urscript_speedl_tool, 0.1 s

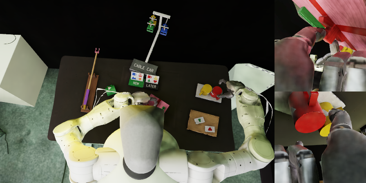R 511 1216 451, -34 93 11, -30 0 -95, 73, tips -41 -54 204, -39 -138 204, -16 -76 100, 4 -80 92, 22 -87 79. L 83 1205 334, 59 70 -40, 52 4 85, 16, tips -31 91 192, -30 115 191, -12 79 98, 5 80 91, 25 86 80. Camera 1310, -1 94 34, 100 1 0

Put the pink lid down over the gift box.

speedl(in_tool([0.000, 0.000, 0.000, 0.00, 0.00, 0.00]), a=5) # right
rq_move(52) # right
set_thumb([0.000, 0.000, 0.000]) # right
set_index([0.000, 0.000, 0.000]) # right
set_middle([0.000, 0.000, 0.000]) # right
set_ring([0.000, 0.000, 0.000]) # right
set_little([0.000, 0.000, 0.000]) # right
speedl(in_tool([0.012, 0.000, 0.006, 0.00, 0.00, 0.00]), a=5) # left
rq_move(255) # left
set_thumb([0.000, 0.000, 0.000]) # left
set_index([0.000, 0.000, 0.000]) # left
set_middle([0.000, 0.000, 0.000]) # left
set_ring([0.000, 0.000, 0.000]) # left
set_little([0.000, 0.000, 0.000]) # left
